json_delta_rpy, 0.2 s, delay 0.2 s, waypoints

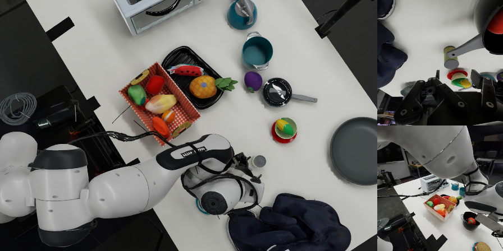R 619 -376 119, 52 -3 -85, 5 100 0, 68. Camera 440 -251 1375, 6 9 -99, 84 -55 0

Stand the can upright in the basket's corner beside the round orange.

{"arm": {"position": {"x": 13.1, "y": -0.1, "z": -25.7}, "rotation": {"roll": 0.0, "pitch": 0.0, "yaw": 0.1}, "grip": 0.77}}
